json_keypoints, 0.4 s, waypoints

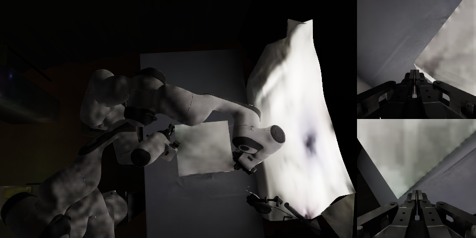R 312 106 245, 32 44 -84, -55 -64 -54, 1. L 608 -67 247, -27 -28 -92, -65 76 -4, 1. Camera 345 -128 1499, 0 23 -97, 100 -4 0
{"right": {"points": [273.8, 53.2, 345.6, 317.8, 112.3, 250.3, 306.1, 98.7, 238.8]}, "left": {"points": [640.3, -33.3, 357.7, 600.7, -58.7, 246.8, 614.6, -74.8, 247.5]}}

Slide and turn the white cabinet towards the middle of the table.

{"right": {"points": [286.6, 52.8, 341.0, 334.0, 109.5, 245.9, 322.4, 96.8, 234.8]}, "left": {"points": [644.5, -38.8, 345.1, 602.3, -61.6, 234.6, 614.9, -77.6, 235.0]}}
